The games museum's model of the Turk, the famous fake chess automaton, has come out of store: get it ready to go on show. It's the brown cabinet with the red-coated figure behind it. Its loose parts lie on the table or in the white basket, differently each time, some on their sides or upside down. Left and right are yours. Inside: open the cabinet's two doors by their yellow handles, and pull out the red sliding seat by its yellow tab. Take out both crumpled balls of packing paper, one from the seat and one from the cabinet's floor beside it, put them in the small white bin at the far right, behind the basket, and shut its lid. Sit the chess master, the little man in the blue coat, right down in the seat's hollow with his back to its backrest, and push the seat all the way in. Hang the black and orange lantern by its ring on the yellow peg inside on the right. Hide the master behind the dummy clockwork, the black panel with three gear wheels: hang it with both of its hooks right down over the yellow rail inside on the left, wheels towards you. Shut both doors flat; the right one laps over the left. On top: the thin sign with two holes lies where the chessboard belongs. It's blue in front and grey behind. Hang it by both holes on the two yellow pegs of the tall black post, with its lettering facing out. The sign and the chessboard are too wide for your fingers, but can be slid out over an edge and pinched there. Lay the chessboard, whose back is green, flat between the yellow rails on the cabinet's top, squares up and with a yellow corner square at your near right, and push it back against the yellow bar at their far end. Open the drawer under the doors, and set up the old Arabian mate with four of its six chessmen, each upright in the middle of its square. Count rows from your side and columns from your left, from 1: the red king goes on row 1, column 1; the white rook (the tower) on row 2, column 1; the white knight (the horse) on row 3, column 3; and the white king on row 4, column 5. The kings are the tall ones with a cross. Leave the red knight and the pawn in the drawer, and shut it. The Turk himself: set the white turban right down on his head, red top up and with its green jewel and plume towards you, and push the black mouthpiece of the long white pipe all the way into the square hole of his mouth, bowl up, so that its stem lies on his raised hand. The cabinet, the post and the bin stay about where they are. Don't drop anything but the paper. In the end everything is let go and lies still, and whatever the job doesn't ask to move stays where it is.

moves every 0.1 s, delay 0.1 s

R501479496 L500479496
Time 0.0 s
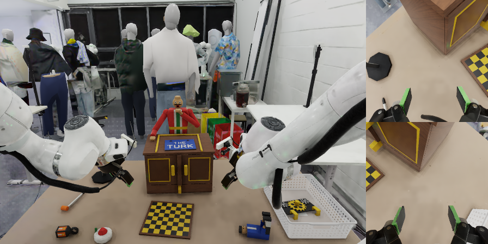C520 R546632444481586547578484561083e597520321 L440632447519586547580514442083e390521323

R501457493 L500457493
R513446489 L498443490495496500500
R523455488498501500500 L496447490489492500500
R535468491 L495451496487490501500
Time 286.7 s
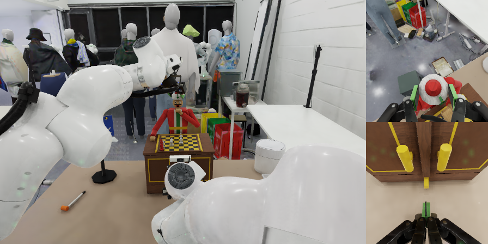C520 R496641441497568573600501503001e536554299 L494564521534570563588501452059e432547372

L500502500500500500510
hold
hold
hold
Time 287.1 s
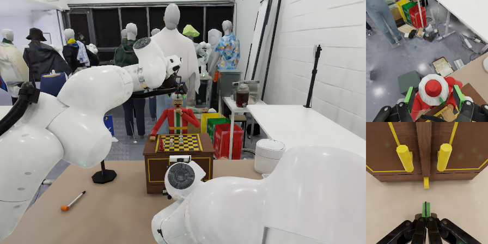C520 R496641441497568573600501503001e536554299 L494565521534570563588501452072e432547371

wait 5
L497494495
L494489490
L491482483
L489480480
L489478478
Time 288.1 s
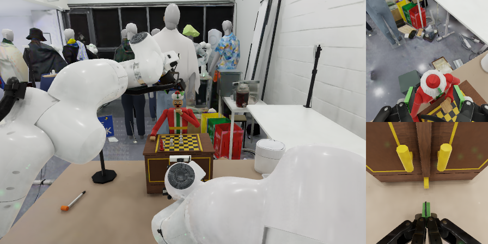C520 R496641441497568573600501503001e536554299 L492559517534570563588501452072e430542367

L488478478
L492488487
L497499496
L500504502
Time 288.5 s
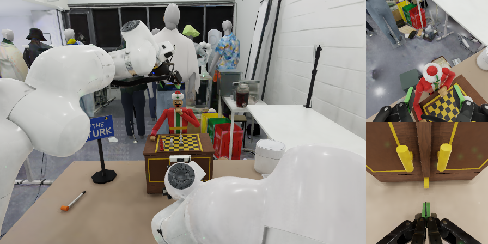C520 R496641441497568573600501503001e536554299 L488552510534570563587501452072e426536360

L501501502
hold
hold
hold
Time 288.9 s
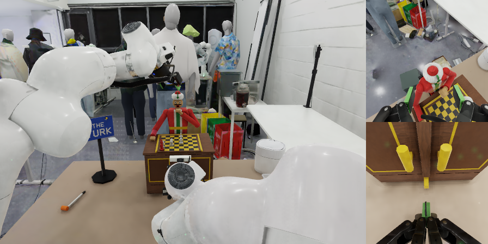C520 R496641441497568573600501504001e537552300 L488553510534570563588501452072e425535360

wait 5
R501476503500491496499 L483512487496497496500
R502452506499481492499 L466523475491494493500
R504439507498477492499 L456531466490494493500
R504442507498477491499 L459530467492494495500
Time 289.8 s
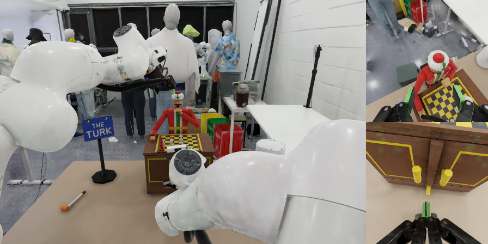C520 R496628443489569572597493521001e544545302 L479559504535573559590491458072e419531355

R502444509501477490499 L464533469496494498495
R502445510501477491499 L464535470498495500495
R505446518501475492499 L464535469499496502490
R506448523501473492499 L464535471500497504494
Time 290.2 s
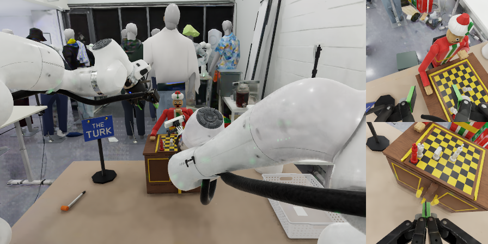C520 R497602449473570566579478556001e566528311 L460574491531577556594487467067e395523346

R504459519502478494499 L467535471501497505490
R503470515502484496499 L467537471502497505495
R501476511503486496499 L466536471503497505492
R502474514502486496499 L466534470503497505500
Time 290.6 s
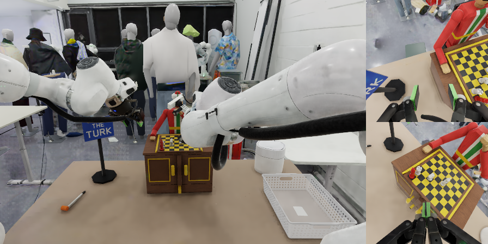C520 R499589456462571559559469575001e579522321 L445590480522578559596494472056e378523340

R503474518502486497499 L466533470504497505494
R502475518502486497499 L466532471505498506500
R502476517503485497499 L465533471505498506500
R503475517503485497499 L464532471505498505500
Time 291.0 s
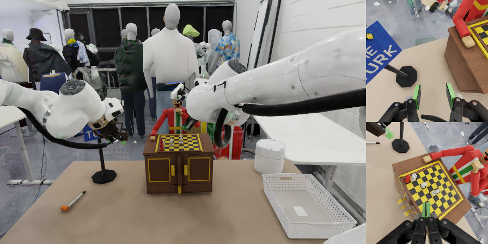C520 R501580462455571554543464583001e583521327 L431602470513577562597503476050e372523331

R504466526505481495499 L464530471506499505500
R504457534508476493499 L464530470507499505500
R506453542509474492499 L464529469506499504500
R506456542510475492499 L465528468505499503500
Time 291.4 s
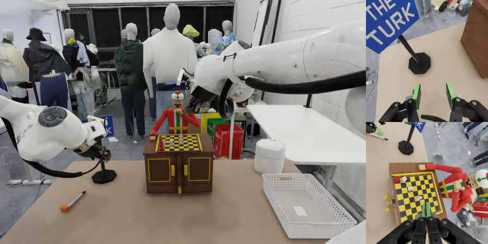C520 R503566474447571546513453587001e586521337 L414616459505573568597512480050e372523321

R505459542512476491499 L465526467503500500500
R506459543514476491499 L465524465
R514470547514474489499 L466523463500502497500
R520479549514473488499 L466521461499502495500
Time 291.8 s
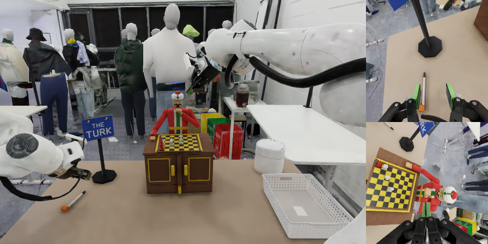C520 R508550494442572538469437571001e589528360 L396628444504571570598512482050e373524313

R523494541511477490499 L467520459497502493500e489508478
R522502531509481491499 L466520458496503493500e497505484
R517505519506487493499e496519525 L477521475497503494500
R512501514504491495499e494517519 L488525492498503496500
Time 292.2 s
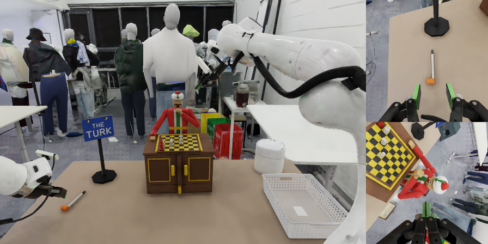C520 R516552507442575532444435552001e591537377 L382636430511573567598503481050e368528306

R504497506503495498499 L500522503499503498500
R502495502 L500515501
R501495499 L499504498
R500496498 L503501498e498500502
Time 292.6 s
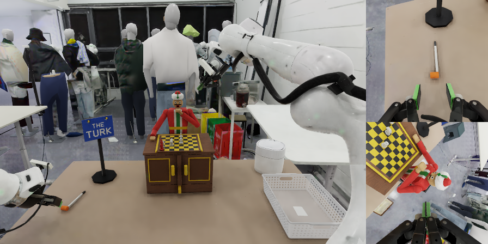C520 R518553510443576530439436546001e589541381 L379643430514574566598500479050e355532308

R501496499 L505499499e504497505
R501496500 L505499500
R501497499 L504499499
L504500498
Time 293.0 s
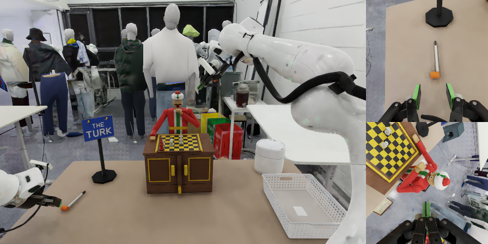C520 R519552510442576531439435546001e590541381 L379643430514574566598500479050e355532308

L502500499
hold
hold
hold
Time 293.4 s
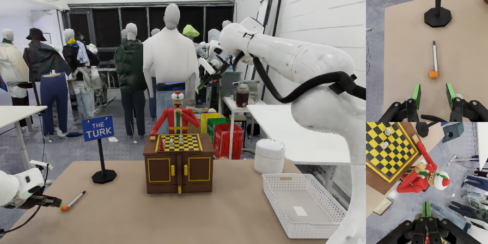C520 R519552510442576531439435546001e590541380 L380643429515574566598500478050e353533309

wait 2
L503511510499500499500
L506522519
L507524522
L505518517
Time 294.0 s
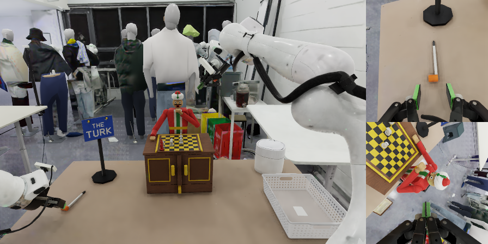C520 R519552510442576531439435546001e590541380 L383650435515574565598499478050e345537314

L499514512
L501513510
L503510510
L501505505
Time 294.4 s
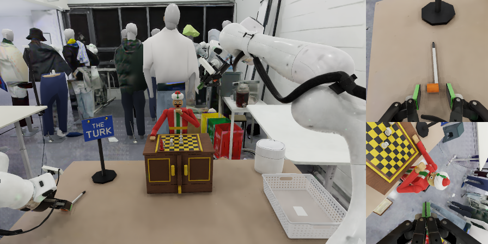C520 R519552510442576531439435546001e590541380 L383655440515574565598499478050e336543320

hold
L499500499500500500460
L499500499500500500460
L499500499500500500460
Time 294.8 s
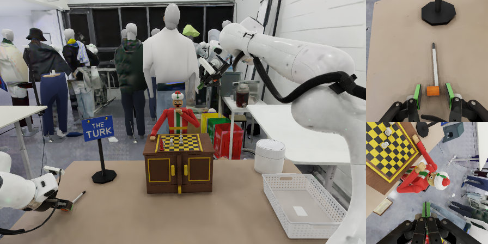C520 R519552510442576531439435546001e590541380 L383655440515574565598499478042e335543321

L500500499500500500463
L500500499500500500472
L500500500500500500477
L500500500500500500477
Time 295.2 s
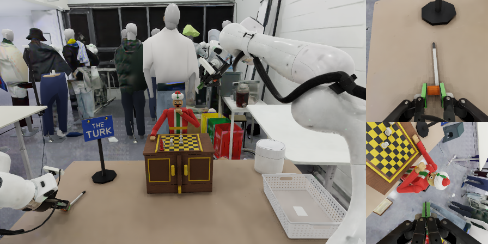C520 R519552510442576531439435546001e590541380 L383655440515574565598499478023e337542320

L500500500500500500477
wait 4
L500489500
L500478500
L499464499
L500457499
L500473499
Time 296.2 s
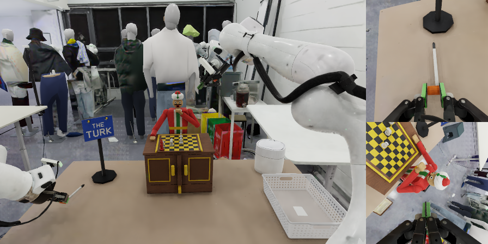C520 R519552510442576531439435546001e590541380 L383645440516574566598499478023e345536319

L500492499
L501502499
hold
hold
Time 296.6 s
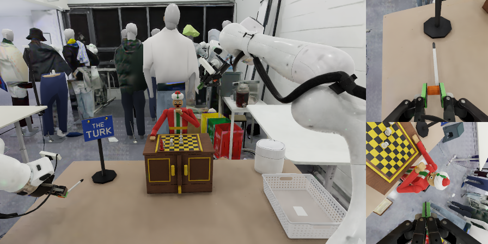C520 R519552510442576531439435546001e590541380 L383640440515574566598499478023e356530318

hold
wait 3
L513486512506499509490
L526472524513497519490
L536463528516495523490
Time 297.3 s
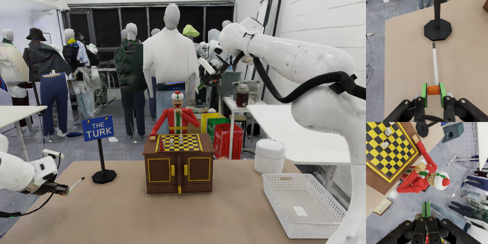C520 R519552510442576531439435546001e590541380 L385637443509571570597509479023e356530317

L534468523515495522490
L534468522512495522490
L538466520511494521490
L539466516508493521490
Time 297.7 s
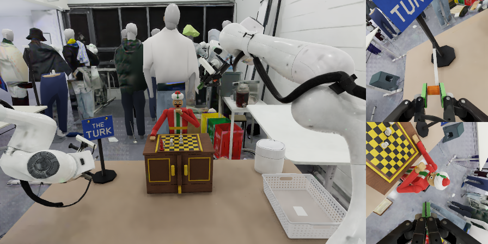C520 R519552510442576531439435546001e590541380 L401622454483553583589544490023e360528317

L538465515507493521490
L539466513506493521490
L540467512505493520490
L539466511504493519490
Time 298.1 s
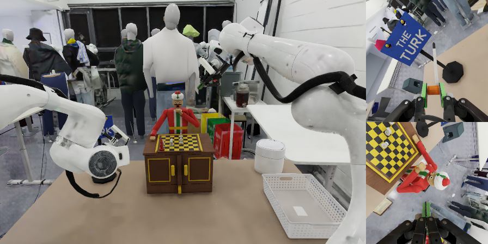C520 R519552510442576531439435546001e590541380 L418606460462534586572570504023e376523327

L539465511504493518490
L538466510503493516490
L539467510502493515490
L539465510501493514490
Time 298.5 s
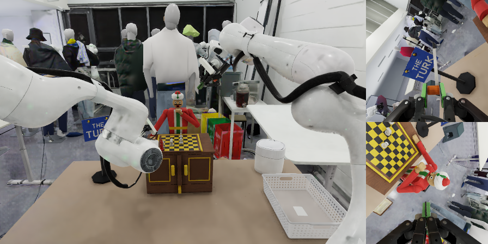C520 R519552510442576531439435546001e590541380 L438590465447515584549586515023e396522337

L539465510501492513490
L539465510500492511490
L539466510499493510490
L538465510498493509490
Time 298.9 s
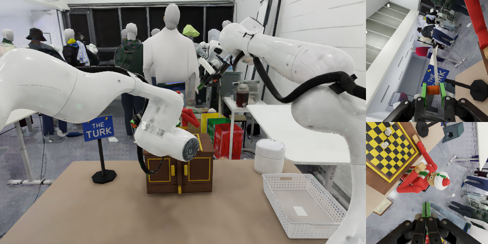C520 R519552510442576531439435546001e590541380 L453576469439505579533592520023e411525344

L538465510498493508490
L542469510497493508490
L544472510497493508490
L547482509494493509490
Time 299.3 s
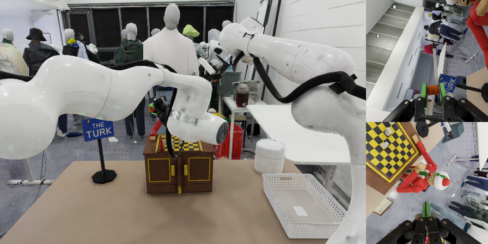C520 R519552510442576531439435546001e590541380 L471562473433498574520596520023e427533350

L550492508490493510490
L544516504487495510490
L537533502485496510490
L519529509490498506490e518529517
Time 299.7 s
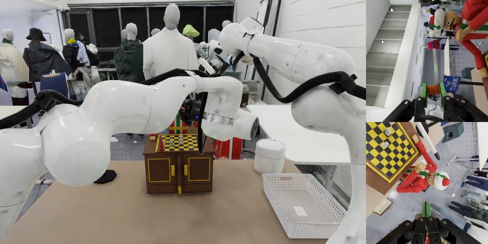C520 R519552510442576531439435546001e590541380 L493566475428499570502600504023e446549358

L507513517495498502490e509522517
L497503518497499500490
L500504512497500500490
L502505502
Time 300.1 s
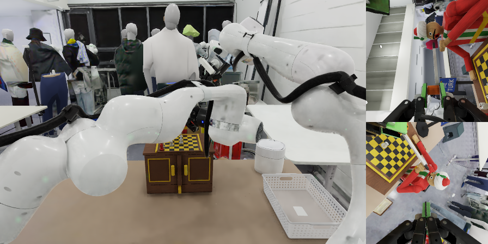C520 R519552510442576531439435546001e590541380 L495570480428500569500600500023e450557362

L499501501
L496499501
L497500500
hold
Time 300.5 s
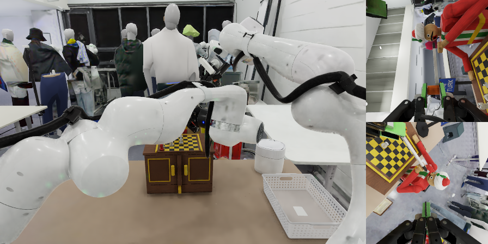C520 R519552510442576531439435546001e590541380 L495570481428501569500600499023e450558363

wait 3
L499501505
L499502509
L499502513
L500502512500499499490
L501500510
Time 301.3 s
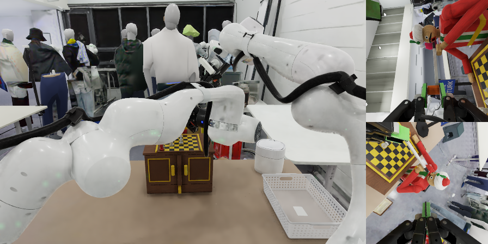C520 R519552510442576531439435546001e590541380 L494571484427501569500600499023e451560365

L501500508
L501500507
L501500508
L501500509
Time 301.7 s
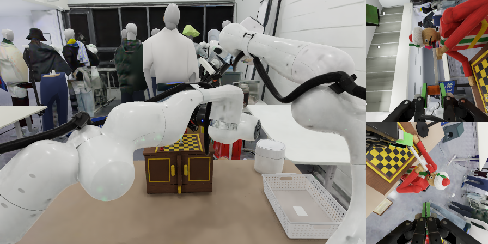C520 R519552510442576531439435546001e590541380 L494571487427502568501600498023e452564367

L500500509
L500500508
L501500508
L501500506
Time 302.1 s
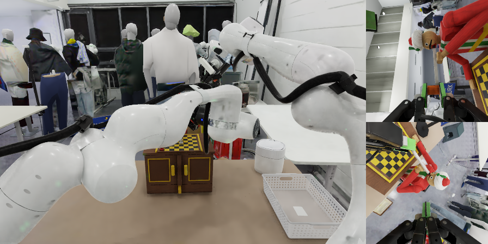C520 R519552510442576531439435546001e590541380 L494572490427502568501600498023e452566368

L501500503
L500500502500501501520
L500500502500501501520
L500500502500501500520
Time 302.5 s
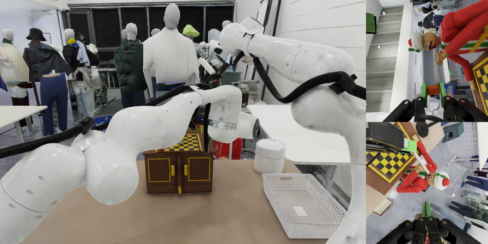C520 R519552510442576531439435546001e590541380 L494572490427502568500600498031e452567369

L500499501500500500512
hold
hold
hold
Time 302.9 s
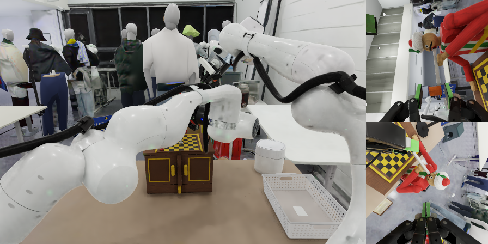C520 R519552510442576531439435546001e590541380 L494571491427502568500600498043e452567369

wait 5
L506500495
L512500490
L518500483
L517500483
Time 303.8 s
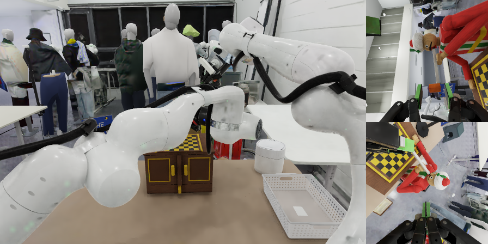C520 R519552510442576531439435546001e590541380 L498571488427501568500600498043e454569368

L514499486
L506500494
L505500495
L506500495
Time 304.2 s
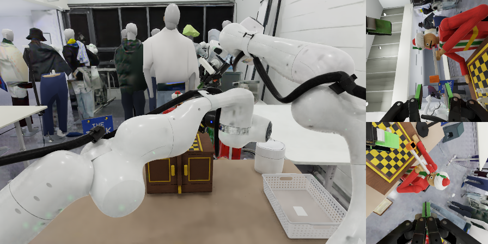C520 R519552510442576531439435546001e590541380 L502571483427501568500600498043e457573367

L508500492
L507501493
L505500495
L505499496
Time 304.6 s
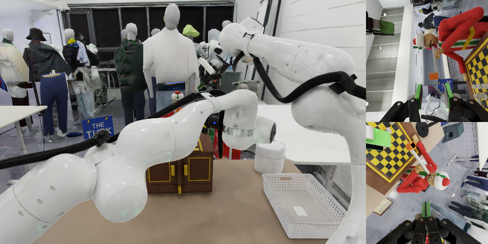C520 R519552510442576531439435546001e590541380 L505571481427501568500600498043e458576366

L506500494
L505500495
L503500497
hold
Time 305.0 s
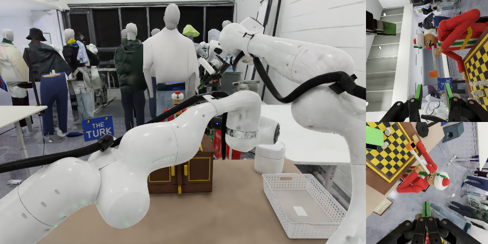C520 R519552510442576531439435546001e590541380 L507571479427502568500600498043e460578366

hold
hold
hold
R518495489 L497497497500503501500
R518495489 L493497493500504501500
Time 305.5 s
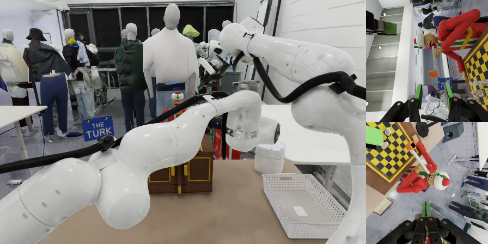C520 R519552510442576531439435546001e590540379 L507571479427501568500600498043e459576365

R529491480 L486495485499508501500
R531494476 L483494481499509502500
R545495470 L482496480500511503500
R540494472 L481496480500511502506
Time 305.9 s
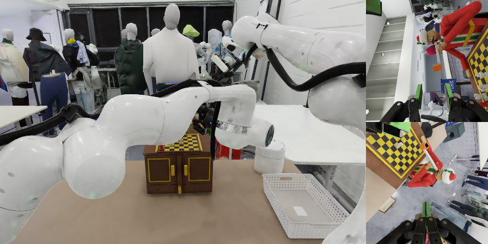C520 R533548501443576531439435546001e595532369 L502568473434500575497600497043e449553358

R528498477 L481496482499510500506
R519499486 L480495483499509499509
R516499489 L480496483500510499500
R506498494 L473495476500514499509
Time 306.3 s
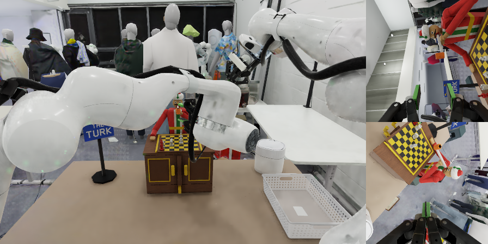C520 R545547493442576531439435546001e596525357 L494565465447501585497600497054e428534347

R502500498 L464492469499517498505
L457488466499519497506
L458489468499519497500
L459495470500518498500
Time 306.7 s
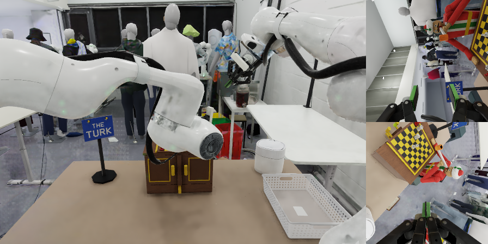C520 R546547492442576531439435546001e596525355 L481561454467503594499600497060e404523336

L458496470500517498500
L463500474501515499500
L468503478501513500500
L478506486501509500500
